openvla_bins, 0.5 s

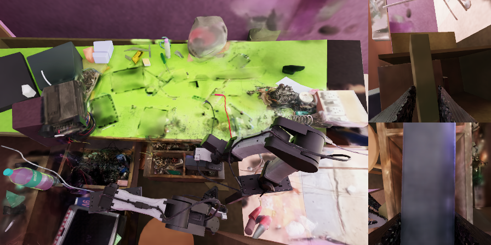R 112 189 907, -29 40 87, 10 -89 44, 49. L 151 334 947, 53 -57 63, -15 67 73, 28. Camera 839, -2 -46 -89

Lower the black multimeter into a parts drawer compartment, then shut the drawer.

132 133 137 129 122 131 21 128 128 128 128 128 128 0
